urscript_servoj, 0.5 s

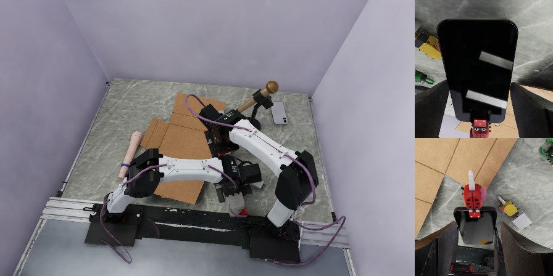R joints 46 97 85 -68 14 22, 245 -94 151, 33 -4 -94, 35 -92 16, 53. L joints -78 124 104 -62 -7 84, 162 -130 72, 16 -14 -98, -32 93 -19, 72. Camera -173 -46 924, 53 2 -85, 8 -100 2
servoj([0.7947, 1.6875, 1.4871, -1.1865, 0.2516, 0.3865]) # right
rq_move(100) # right
servoj([-1.3593, 2.1648, 1.8110, -1.0746, -0.1158, 1.4711]) # left
rq_move(43) # left

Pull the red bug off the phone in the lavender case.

servoj([0.7964, 1.6622, 1.3474, -1.0057, 0.2599, 0.3648]) # right
rq_move(164) # left
